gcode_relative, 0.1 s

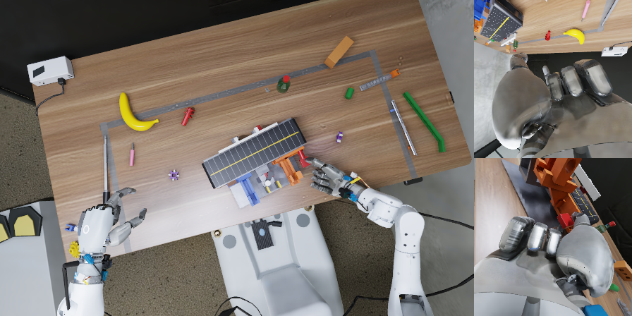R 439 -157 70, 58 81 6, 2 -9 100, 29, tips -62 -145 230, -60 -182 229, -28 -145 132, -7 -147 129, 13 -153 122. L 453 357 271, 26 -54 -80, 96 22 16, 46, tips -71 140 219, -72 197 221, -33 152 123, -12 154 120, 8 159 113. Camera 404 98 1133, 10 -3 -99, -28 -96 0

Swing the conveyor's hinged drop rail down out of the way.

T1 G91 G1 X-0.4 Y-4.1 Z-0.8 A0.0 B0.0 C0.0 S31.5
T2 G91 G1 X0.0 Y0.0 Z0.0 A0.0 B0.0 C0.0 S47.6
